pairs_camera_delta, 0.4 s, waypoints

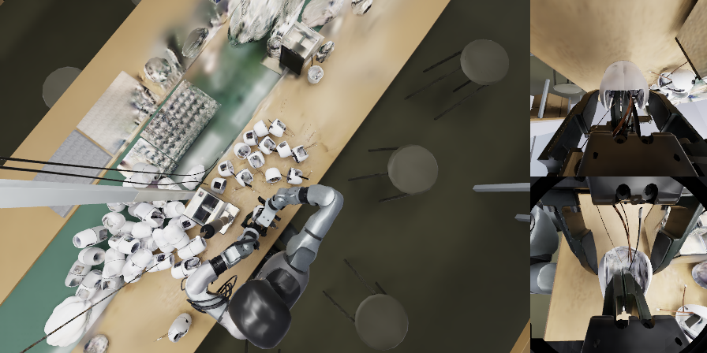R -19 169 915, -50 54 68, -78 -62 -7, 0. L -26 174 904, 27 -49 83, -78 -62 -11, 67. Camera 997, 0 -8 -100

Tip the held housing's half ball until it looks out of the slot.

R: position x=-9 y=+7 z=+12 rotation rx=+0.8 ry=+0.1 rz=-0.3 | L: position x=+0 y=+0 z=+0 rotation rx=+0.1 ry=-0.2 rz=-0.4 grip=-41
